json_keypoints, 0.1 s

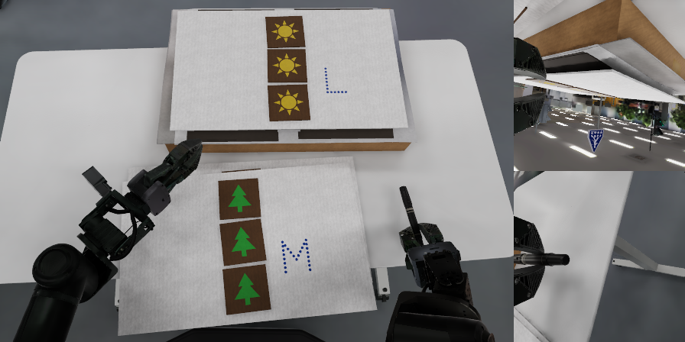R 356 -354 51, 63 -13 -76, -16 94 -30, 15. L 510 104 112, 78 -62 -11, 16 2 99, 19. Camera 168 -16 867, 36 0 -93, 1 -100 1
{"right": {"points": [280.1, -338.0, 141.9, 359.1, -370.5, 55.9, 353.4, -337.9, 45.4]}, "left": {"points": [417.2, 178.5, 126.0, 513.5, 104.6, 131.3, 507.4, 103.9, 93.3]}}

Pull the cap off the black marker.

{"right": {"points": [283.6, -324.1, 164.5, 366.7, -350.2, 81.3, 361.4, -332.8, 73.0]}, "left": {"points": [410.8, 162.0, 139.7, 509.9, 90.9, 143.2, 500.0, 88.8, 100.2]}}
